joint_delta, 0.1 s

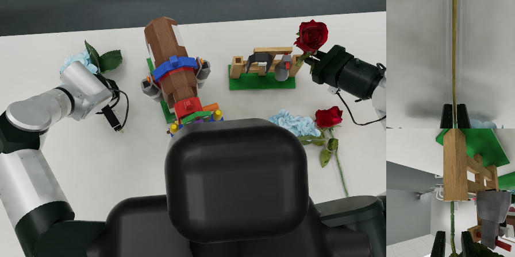R joints -33 -60 31 -57 -154 41 -16, 464 -338 177, 66 59 -47, -66 75 1, 18. L joints -79 48 -102 -62 -102 -35 15, 436 271 52, 20 5 -98, -42 90 -4, 3. Camera 60 26 1192, 22 -2 -98, -8 -100 0

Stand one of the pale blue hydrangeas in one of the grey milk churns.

R530457496448491487529501 L499593517349366547433497
